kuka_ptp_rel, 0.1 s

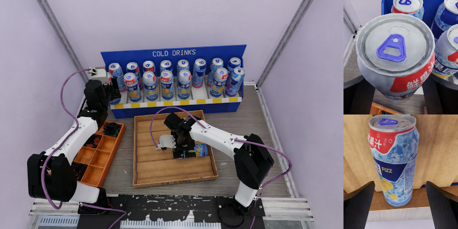R joints 46 103 78 -59 1 -50, 247 -86 89, 7 8 -99, 99 11 8, 79. L joints -6 85 63 10 -13 -2, 479 295 267, 97 13 -21, 13 -99 0, 65. Camera -95 -21 892, 56 2 -83, 1 -100 -2

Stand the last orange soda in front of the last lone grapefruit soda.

R: PTP_REL {A1 0.05, A2 1.50, A3 0.02, A4 -0.04, A5 0.11, A6 0.03}
R: GRIP(79.9)
L: PTP_REL {A1 0.00, A2 2.93, A3 1.38, A4 2.00, A5 0.00, A6 0.01}
L: GRIP(23.9)
